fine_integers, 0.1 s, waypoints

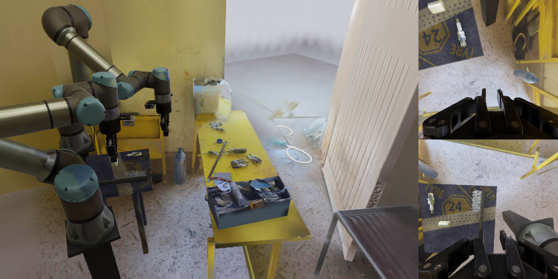R 134 -133 150, -7 1 -100, -22 -98 1, 36. L 420 88 74, 0 0 -100, 46 89 0, 26. Camera 66 -1050 728, 40 76 -51, 88 -47 0
13420,-13348,14968,-31176,3499,1067,3597,42045,8752,7422,-7428,-30495,-34,2604

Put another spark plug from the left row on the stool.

16339,-19540,17283,-31171,3559,899,3612,52837,9341,7551,-11095,-29370,-29,2581
